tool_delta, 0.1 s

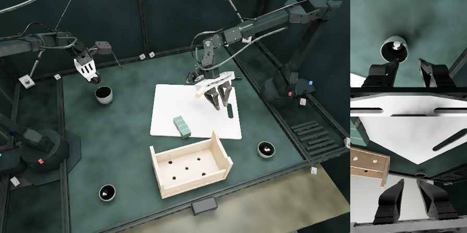R 164 587 484, 26 80 -54, 81 13 58, 31. L -309 610 630, 20 97 13, -51 0 86, 40. Camera 705, 0 81 59, 100 -1 0

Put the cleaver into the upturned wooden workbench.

R516527492495507491501 L500500500500500500499
